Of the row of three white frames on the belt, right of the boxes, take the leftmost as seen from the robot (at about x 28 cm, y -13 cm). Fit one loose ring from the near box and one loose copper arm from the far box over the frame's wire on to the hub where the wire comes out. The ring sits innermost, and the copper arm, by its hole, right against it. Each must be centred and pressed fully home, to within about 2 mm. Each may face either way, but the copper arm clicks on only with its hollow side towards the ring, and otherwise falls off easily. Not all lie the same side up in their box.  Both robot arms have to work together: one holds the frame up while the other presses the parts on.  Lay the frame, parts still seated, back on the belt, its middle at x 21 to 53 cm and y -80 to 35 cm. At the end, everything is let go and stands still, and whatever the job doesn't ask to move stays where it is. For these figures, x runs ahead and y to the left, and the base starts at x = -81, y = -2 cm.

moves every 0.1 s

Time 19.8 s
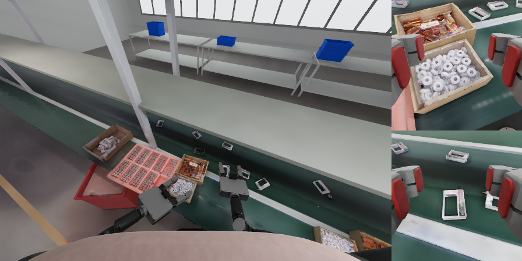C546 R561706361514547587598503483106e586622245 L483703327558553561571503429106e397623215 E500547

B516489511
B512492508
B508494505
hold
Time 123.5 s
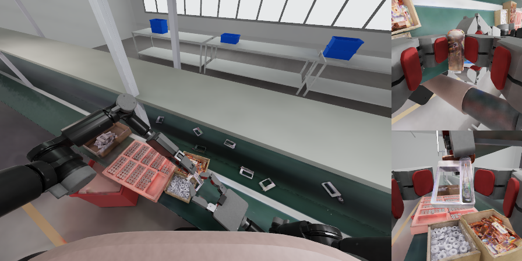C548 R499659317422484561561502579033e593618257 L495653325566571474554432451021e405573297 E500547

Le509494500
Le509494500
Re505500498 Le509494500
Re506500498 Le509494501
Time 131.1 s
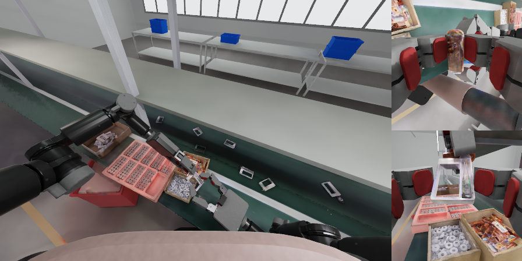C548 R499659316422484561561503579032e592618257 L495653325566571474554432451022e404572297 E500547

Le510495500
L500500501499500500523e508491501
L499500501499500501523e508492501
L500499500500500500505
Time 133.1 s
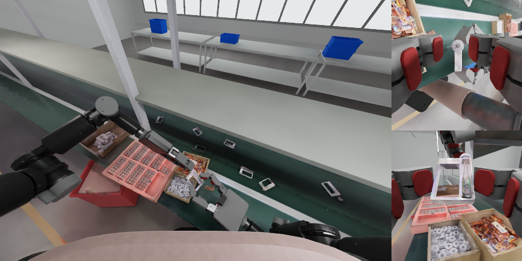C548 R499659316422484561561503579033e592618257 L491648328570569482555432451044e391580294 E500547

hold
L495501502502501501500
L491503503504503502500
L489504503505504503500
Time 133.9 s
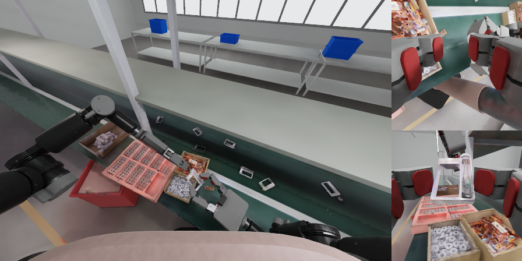C548 R499659316422484561561503579033e592618257 L483650331565574485554441439044e388579294 E500547

R503500500 L493503502503503502500
R505499500 L489504503505504502500
R506499500 L487504503505504503500
R506500501 L486505503505504503500
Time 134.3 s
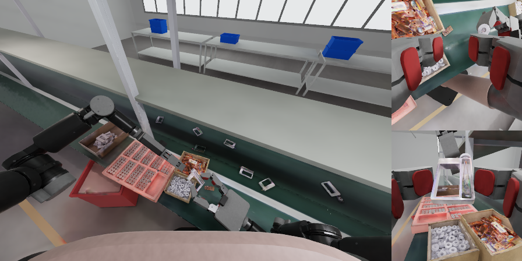C548 R500659316422483560561503580033e593618257 L479652332561578486552447433044e387578294 E500547

R505500501 L490503503504503502500
R506500500 L491504503504503502500
R508500500 L489506503505504502500
R510500500 L488506503506504502500
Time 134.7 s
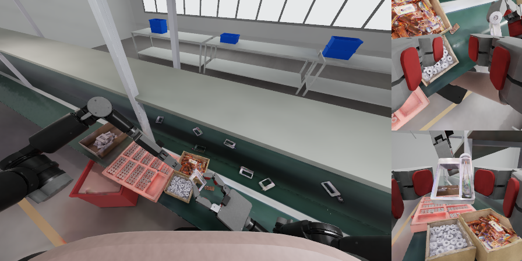C548 R504659316422483560561503580032e594618258 L474654333558580489549454426044e385578293 E500547

R510499500 L488506502506504503500
R508500501e502499501 L490505502504504503500
R506500501e500499502 L492507502503503502500
R508499500 L493510501504503502500
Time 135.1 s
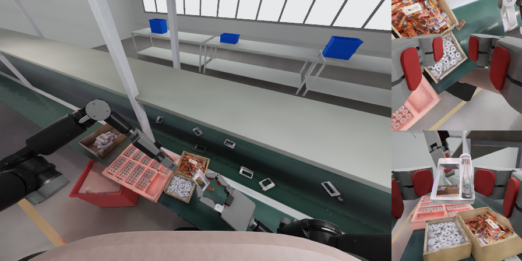C548 R507659316422484560561502580033e593618259 L470657334555583491547461421044e383579293 E500547

R508501500 L493511500505504502500
R508500500 L492512501505504502500
R508500500 L492512501504503502500
R506500500 L494508500503502502500
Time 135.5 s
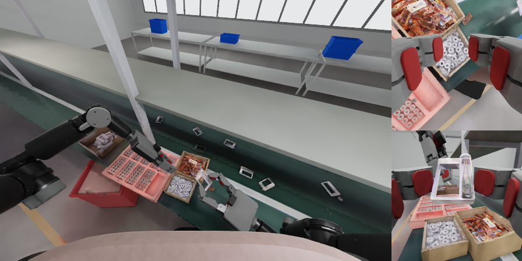C548 R510659316422484560561503579032e594617260 L467662335552585494543468416044e381581291 E500547

R505500500 L495508500503502502500
R506500500 L494511500503503502500
R506499500 L494512500504503502500
R506500500 L494513501504503502500e499510494
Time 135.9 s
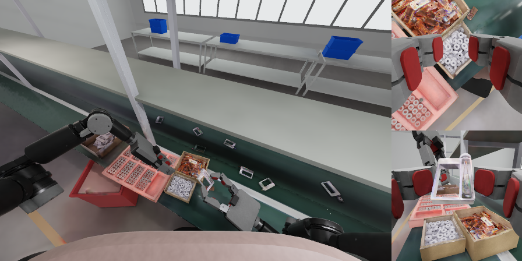C548 R513659316422484560561502579032e594617260 L465666335549587497541475412044e380584290 E500547

R506500500 L494513500503504502500e501510495
R506500500 L494512500504503502500
R503499500 L497507500
R502500500 L497508499502502501500
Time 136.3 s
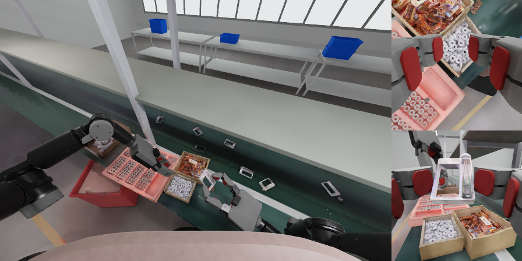C548 R515659316422484560561502579032e595617260 L463671335547588500537480409044e379587288 E500547

R502500500 L495511500503503502500
R502500500e496500499 L494513500504503502500
R502500500 L494512500504503502500
R502501500 L493512500504503502500
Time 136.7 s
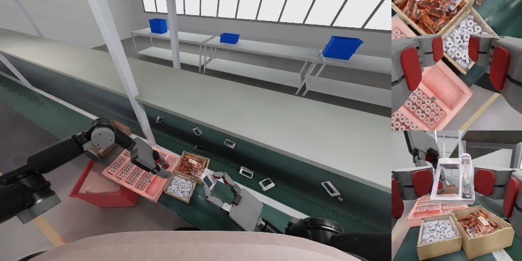C548 R516658316422484560561502579032e595617260 L461676336544590503534486407044e378589286 E500547

R502500500 L494512500503503502500e501512492
L496508500e504510494
L498506500502501500500
L496508500503502501500
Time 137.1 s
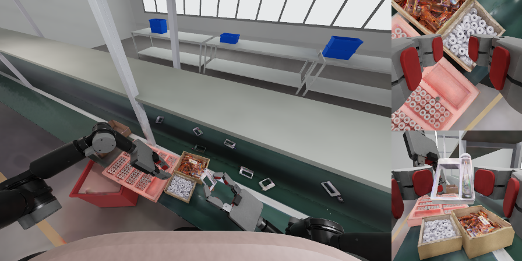C548 R516659316422484560561502579032e595617260 L459680336543590505531490405044e378593284 E500547

L496508500503502502500
L497507500503502501500
L497507500502502501500
L497506500501502501500
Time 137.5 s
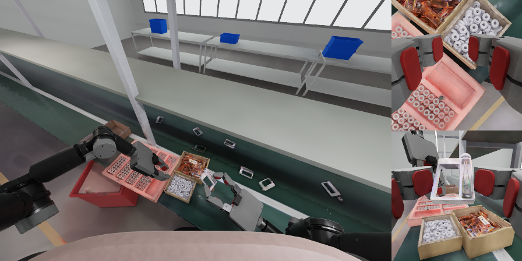C548 R516659316422484560561502579032e595617260 L458683336542591507528494404044e377595282 E500547

L497505500502501501500e503508495
L497505500e503509493
L499505499501501500500
L498504500501502501500
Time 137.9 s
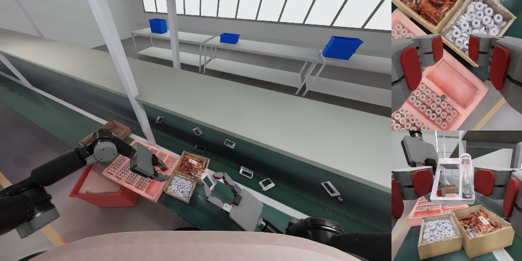C548 R516659316422484560561502579032e595617260 L456685336540591508527497404044e378597280 E500547

L498504500
L499503500501501500500
L498502500
L499502500501500501500
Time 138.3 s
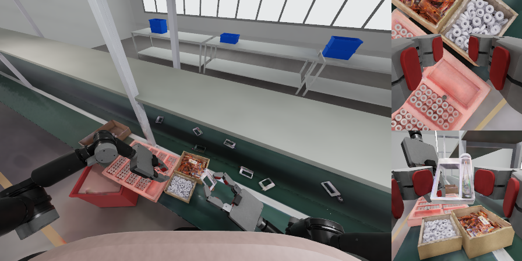C548 R516659316422484560561502579032e595617260 L456686336540591509525498403044e378597280 E500547

L499502500e503506496
L499502500501501500500e503506496
L500502500
L499502500
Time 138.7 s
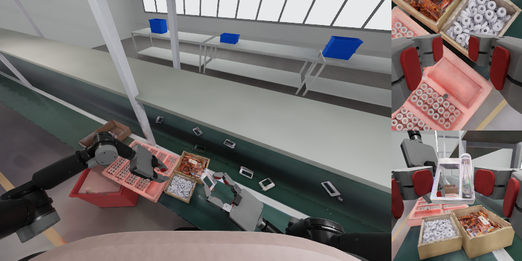C548 R516659316422484560561502579032e595617260 L455687336539591509525499403044e378599278 E500547

L499502500501501501500
L499502500
L499502500
L498502500
